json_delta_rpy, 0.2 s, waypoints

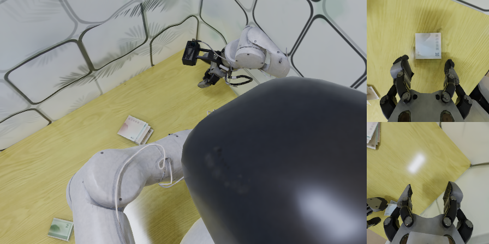R 509 -250 97, 38 34 -86, 67 -74 0, 83. L 293 -187 39, 13 -40 -91, -95 -30 0, 82. Camera 114 87 1049, 29 -19 -94, -55 -84 0

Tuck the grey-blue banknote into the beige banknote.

{"right": {"position": {"x": -0.8, "y": -0.3, "z": -0.1}, "rotation": {"roll": -0.2, "pitch": 0.5, "yaw": -0.8}, "grip": 0.70}, "left": {"position": {"x": -0.1, "y": -1.2, "z": -4.5}, "rotation": {"roll": 0.1, "pitch": 0.0, "yaw": 0.5}, "grip": 0.69}}
